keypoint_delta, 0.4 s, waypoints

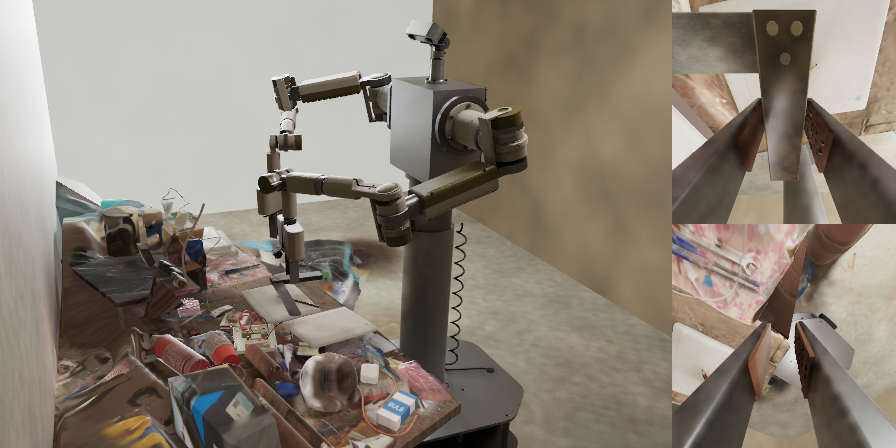R -194 764 2008, 0 100 0, 50 0 87, 20. L -125 797 1743, 2 100 2, -31 -1 95, 33. Camera 893, 0 34 94, 100 0 0

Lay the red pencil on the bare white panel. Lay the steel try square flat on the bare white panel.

R485492544503499503499499495 L433521567505500470492499537
